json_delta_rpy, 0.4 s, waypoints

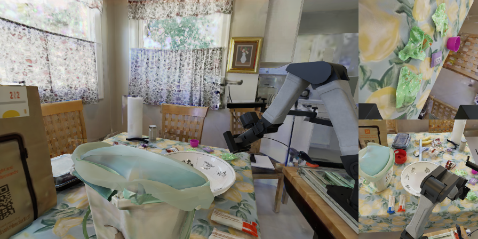R 249 -427 86, 44 -60 -66, 39 -54 75, 35. Camera 423 456 405, 14 -97 -22, -99 -16 5

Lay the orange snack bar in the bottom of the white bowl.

{"arm": {"position": {"x": 0.0, "y": 17.6, "z": 8.9}, "rotation": {"roll": 1.8, "pitch": -1.6, "yaw": -1.0}, "grip": 0.50}}
